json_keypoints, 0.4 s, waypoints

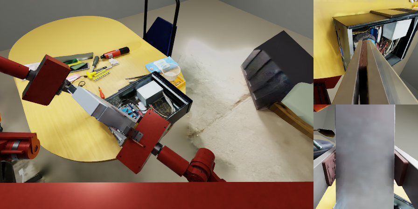R 365 140 262, 57 81 10, 72 -56 41, 46. L 515 302 184, 20 -58 -79, 53 -61 59, 0. Base. Head 0 53. Camera 113 1 655, 60 -1 -80, 0 -100 1
{"right": {"points": [296.0, 42.4, 250.3, 340.9, 158.4, 248.2, 388.4, 121.8, 275.4]}, "left": {"points": [490.7, 371.3, 278.7, 520.7, 295.5, 190.0, 510.0, 307.7, 178.3]}, "base": [0.0, 0.0, 0.000], "head": [0.000, 0.926]}

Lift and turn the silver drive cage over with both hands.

{"right": {"points": [303.5, 28.0, 248.9, 370.4, 127.6, 259.7, 385.2, 115.1, 264.5]}, "left": {"points": [498.7, 356.9, 277.1, 528.6, 280.7, 188.8, 518.1, 292.9, 177.0]}, "base": [0.0, -0.4, 0.000], "head": [0.000, 0.923]}
